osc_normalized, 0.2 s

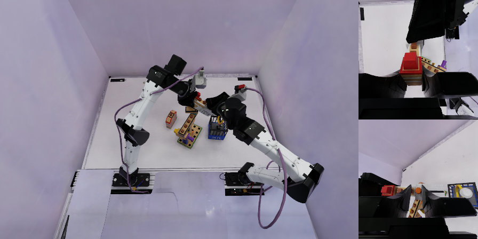R 301 -113 318, 95 21 -24, -1 -71 -70, 30. L 297 -29 313, -4 -76 -65, -100 4 1, 31. Camera -178 27 953, 51 1 -86, 0 -100 -2

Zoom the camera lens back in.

[-0.098, -0.056, 0.048, -0.005, 0.004, -0.001, 0.28, 0.000, 0.000, 0.000, 0.000, 0.000, 0.000, 1.00]
